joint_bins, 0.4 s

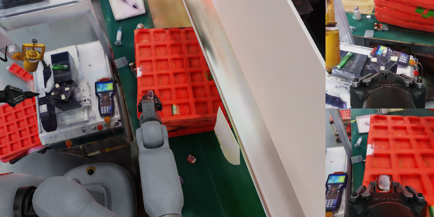R joints -13 -34 -49 129 98 -17 6, 361 -485 267, 71 -3 -70, -5 -100 -1, 34. L joints -24 -32 78 -114 -76 30 11, 444 8 225, 25 -66 -71, -94 -34 -1, 0. Camera 35 -502 1168, 28 -3 -96, -13 -99 0

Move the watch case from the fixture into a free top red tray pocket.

129 127 131 129 129 125 129 125 128 128 128 128 128 128 128 0
